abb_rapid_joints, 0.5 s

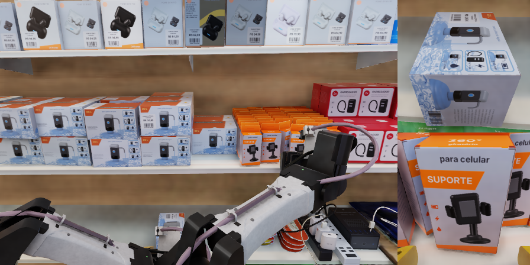R joints -53 71 78 -17 -46 -7, 313 -439 328, 99 -10 -12, -10 -100 -1, 67. L joints -71 100 61 -8 -68 -45, 274 -83 75, 96 7 -26, 7 -100 -1, 93. Camera -321 -173 577, 96 1 -26, 1 -100 0
T_ROB_R: MoveAbsJ [-52.5,70.9,78.0,-17.4,-46.2,-7.0], vmax, fine, tool0;
T_ROB_R: g_MoveTo 66.8;
T_ROB_L: MoveAbsJ [-71.0,100.4,60.6,-7.6,-68.4,-44.7], vmax, fine, tool0;
T_ROB_L: g_MoveTo 92.9;

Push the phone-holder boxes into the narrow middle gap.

T_ROB_R: MoveAbsJ [-49.1,74.8,80.2,-15.2,-42.3,-6.0], vmax, fine, tool0;
T_ROB_R: g_MoveTo 66.4;
T_ROB_L: g_MoveTo 93.9;
